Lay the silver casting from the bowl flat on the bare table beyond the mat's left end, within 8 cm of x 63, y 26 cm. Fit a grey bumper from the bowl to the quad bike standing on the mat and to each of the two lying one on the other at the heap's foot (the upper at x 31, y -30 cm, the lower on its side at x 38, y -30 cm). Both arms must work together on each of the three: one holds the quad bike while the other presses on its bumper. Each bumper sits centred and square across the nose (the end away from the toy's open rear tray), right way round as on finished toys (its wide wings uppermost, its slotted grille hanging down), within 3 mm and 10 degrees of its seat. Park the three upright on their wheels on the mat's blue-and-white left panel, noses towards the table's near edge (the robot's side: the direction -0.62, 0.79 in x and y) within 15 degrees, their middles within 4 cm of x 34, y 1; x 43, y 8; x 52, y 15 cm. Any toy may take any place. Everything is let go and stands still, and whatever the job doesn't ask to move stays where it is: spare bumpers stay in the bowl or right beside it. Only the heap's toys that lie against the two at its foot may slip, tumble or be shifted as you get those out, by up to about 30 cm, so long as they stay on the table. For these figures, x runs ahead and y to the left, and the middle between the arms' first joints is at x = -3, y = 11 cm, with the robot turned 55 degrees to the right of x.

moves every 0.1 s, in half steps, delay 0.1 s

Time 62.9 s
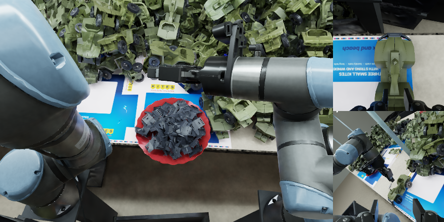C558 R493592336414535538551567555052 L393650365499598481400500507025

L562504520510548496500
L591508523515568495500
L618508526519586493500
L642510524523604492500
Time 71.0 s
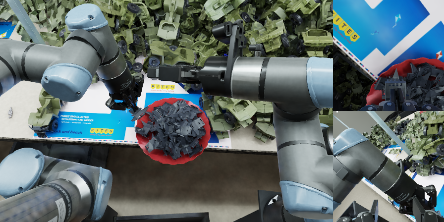C558 R493592336414535538551567555052 L474645346519598493569492572006

L464402454446494493494
L467398451450494490494
L473396452454494490494
L478400453458494489494
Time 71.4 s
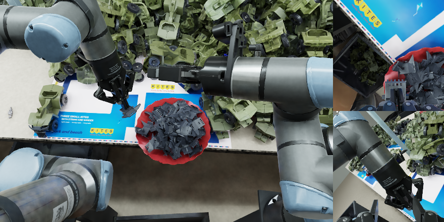C558 R493592336414535538551567555052 L469634341522593472568507573006

L485410458464494490495
L488422466470494491494
L491442473479496494494
L495460483485496494495
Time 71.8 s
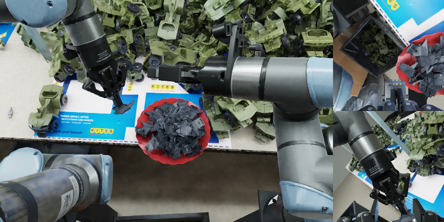C558 R493592336414535538551567555052 L467624336526587458566515573006

L498476490491498497495
L499488494
L499494496
L500496498
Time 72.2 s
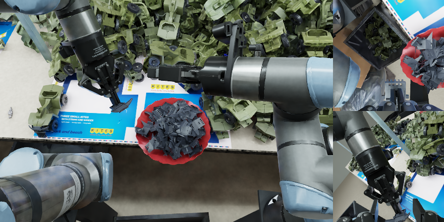C558 R493592336414535538551567555052 L467620335528584454566518573006

hold
hold
hold
hold
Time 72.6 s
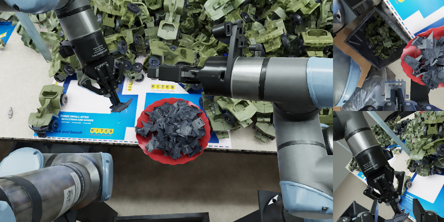C558 R493592336414535538551567555052 L466620335528584454566518573006

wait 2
L503502493495500497494
L507506481480496491495
L518508462456490481495
L529504444430480469494
L542488438405470455494
L554460446387456444495
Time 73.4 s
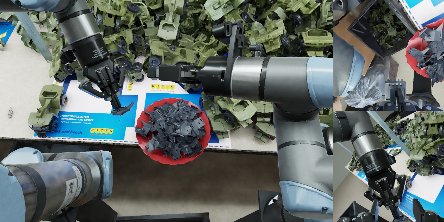C558 R493592336414535538551567555052 L468620331535574443565525572006

L562428471375444436495
L562400508370432431495
L554382552370426431495
L538378591377422436495
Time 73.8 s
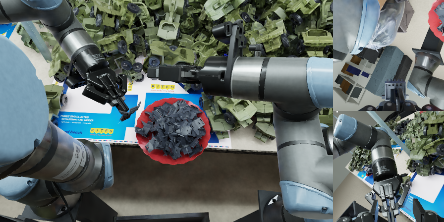C558 R493592336414535538551567555052 L475614326562528427559545567006

L520386618389426444495
L505406623407434453495
L498432606429450466495
L494458574454466478495
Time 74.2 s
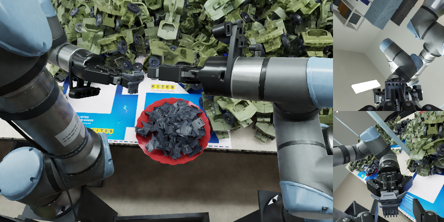C558 R493592336414535538551567555052 L479600337583479448553561559006

L496478545474480488495
L496490525487490494495
L498496513493496497495
L499498506
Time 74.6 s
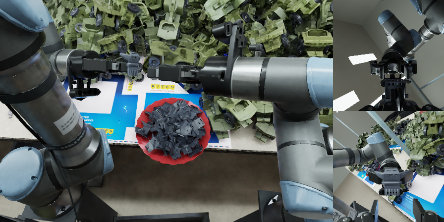C558 R493592336414535538551567555052 L478596344586467461551566555006

hold
hold
hold
hold
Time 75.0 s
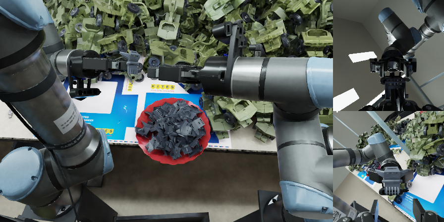C558 R493592336414535538551567555052 L478596345586466462551566555006

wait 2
R483504509502502500500
R444516526504506501500
R404530543506512501500
R394536547506514501500
R415532537504510501500
R443524524502506502500
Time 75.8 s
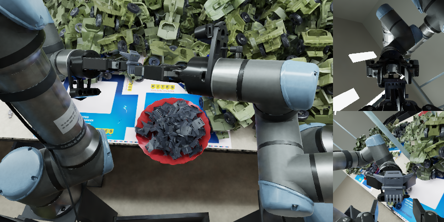C558 R484595340416534542553565554052 L478596345586466462551566555006

R468514512
R485506507
R492502503
R496500503
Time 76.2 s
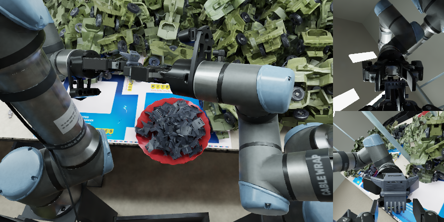C558 R479597342416533543554565554052 L478596345586466462551566555006

hold
hold
hold
R502498500500500500460
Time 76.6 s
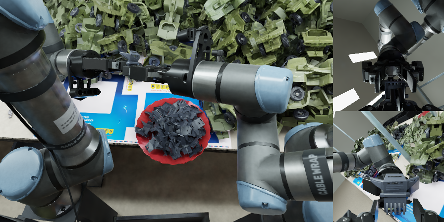C558 R478597343416533544553565553052 L478596345586466462551566555006

R502498498500500500460
R502498498500500500460
hold
R500500500502500498461
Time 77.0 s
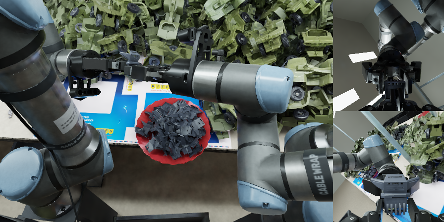C558 R478597343416533544553566553039 L478596345586466462551566555006

R500500500500500498463
R500500500500500500463
R500500500500500500463
hold
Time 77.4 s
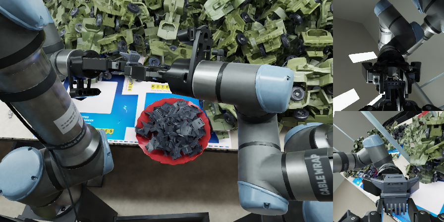C558 R478597343416533544554565553038 L478596344586466461551566555006

L500500500500500500514
L500500500500500500510
L500500500500500500510
L500502500500500500510
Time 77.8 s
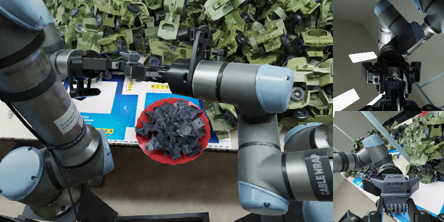C558 R478597343416533544554565553038 L478596344586466461551566555011

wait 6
L496502499507506507500
L482508503531520525500
L464512514562538552500
L442508538591552582500
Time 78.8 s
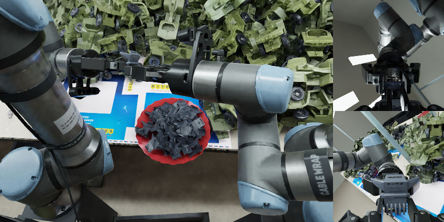C558 R478597343416533544554565553038 L477597345586470458550566556015

L424488568610554607500
L416462592615544612500
L426448592598528597500
L447450572571516569500
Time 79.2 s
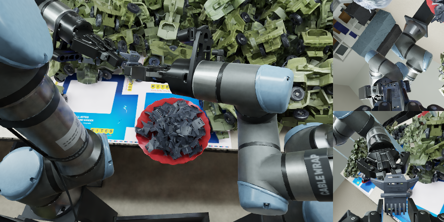C558 R478597343416533544554565553038 L470597350575523438541557571015

L469460546544506541500
L484474525524502522500
L494486511512502510500
L497492505507500505500
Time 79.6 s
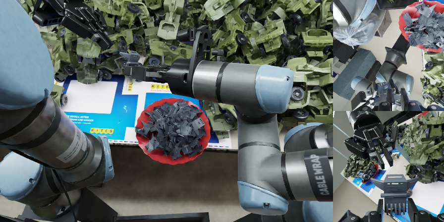C558 R478597343416533544554565553038 L465592357564553444532548582015

L498496502
hold
hold
hold
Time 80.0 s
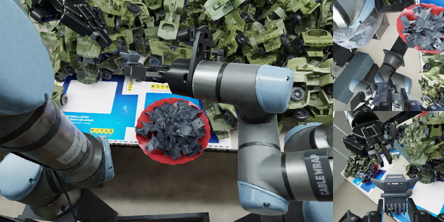C558 R478597343416533544554565553038 L464591358563555445532546583015

hold
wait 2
R500500500539486479490 L502500500498500500525
R500500500576470460490 L500500500498500500525
R500500500612456442490 L500500500498500500525
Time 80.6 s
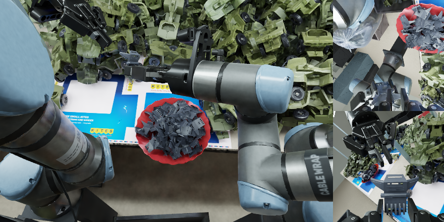C558 R478597343416533544554562557038 L464591358563555445532546583016

R500502500634448428490 L500500500498500500524
R500502500608458443490 L500500500500500500510
R500502500576470459490
R500502500545482476490
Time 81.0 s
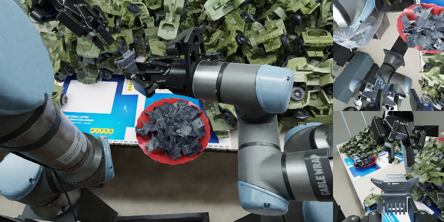C558 R478597343416533544550515585038 L464591358563555445532547583040

R500502500522490488490
R500502500511496494490
R500502500506498497490
hold
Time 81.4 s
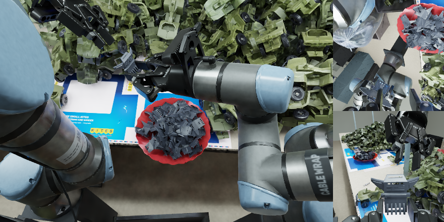C558 R478597343416533544546498589038 L464591358563555445532547583040

hold
hold
hold
hold
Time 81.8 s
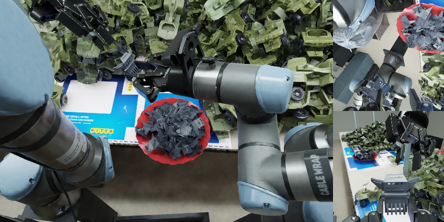C558 R478597343416533544546497589038 L464591358563555445532546583040

hold
hold
hold
hold
L500504502498502502500
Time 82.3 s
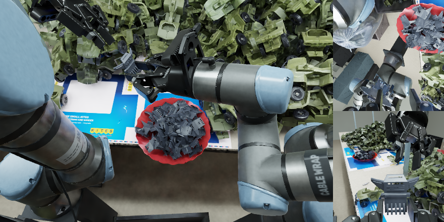C558 R478597343417533544546498589038 L464591358563555445532546583040

L497514509498506511500
L493532519497512521500
L492552536498520537500
L491574556499524551500
L497592580503528566500
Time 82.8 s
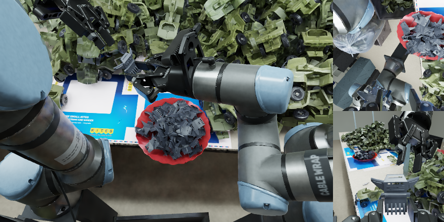C558 R478597343417533544546498589038 L464595360556559442531549581040

L508608604511528577500
L524620630521528586500
L548628652532524590500
L576632670542520592500
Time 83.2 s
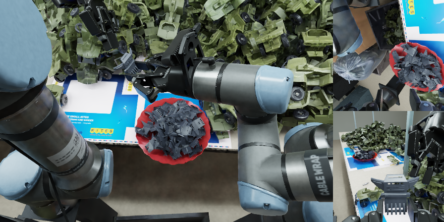C558 R478597343417533544546498589038 L464607371528574439525556579040

L606630681554514588500
L637624681565508580500
L615592638553504558500
L634582629557502549500
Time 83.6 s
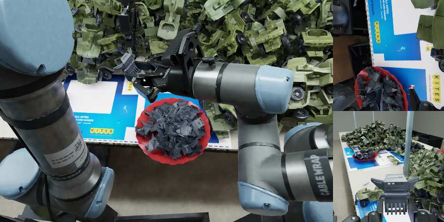C558 R478597343416533544546498589038 L474622392493589455512546588040

L646574615558498541500
L659570609561496536500
L660564594560496530500
L647552576554496521500
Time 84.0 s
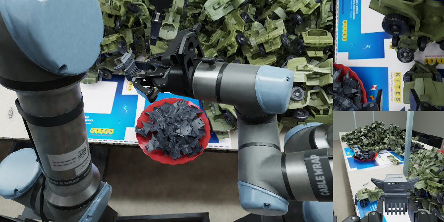C558 R478597343417533544546498589038 L491631406476594477505525597040

L615538553541496515500
L579524533528498507500
L548516518515498506500
L526508508509498503500
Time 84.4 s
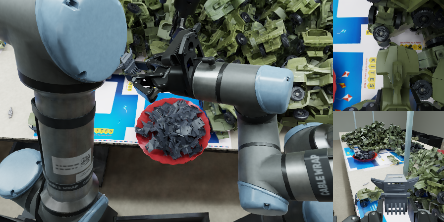C558 R478597343417533544546498589038 L505636414469595494502507600040

L513506504
L506504501
L504504499
L502502500
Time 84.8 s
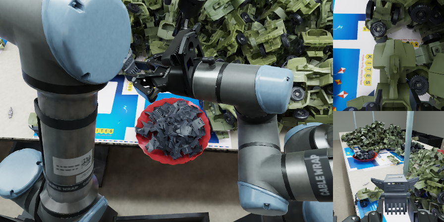C558 R478597343417533544546498589038 L507637415468595496501504600040

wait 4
L492526501
L476582500498502498500
L459638495
L452650492495502497500
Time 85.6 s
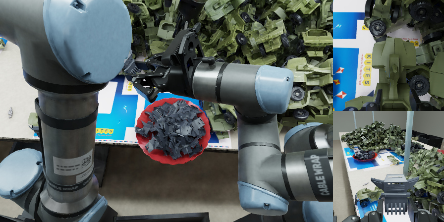C558 R478597343417533544546498589038 L507640415468595497502504600040

L460622491
L470580493
L483546495
L489522498
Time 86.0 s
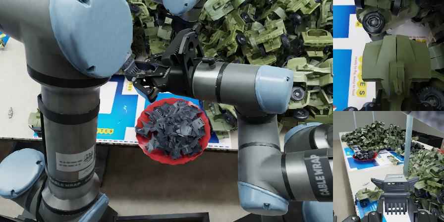C558 R478597343417533544546498589038 L502655414469595495502506600040

L496512499
L498506498
hold
hold
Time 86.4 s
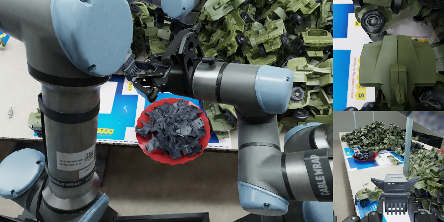C558 R478597343417533544546498589038 L501657414470595495502506600040

hold
hold
hold
L500498500500500500460
L500498500500500500460
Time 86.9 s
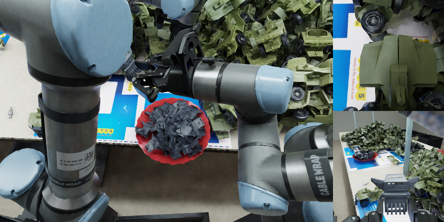C558 R478597343417533544546498589038 L501658413470595495502506600040

L500498500500500500460
hold
L500498502500500500475
L500498502500500500482
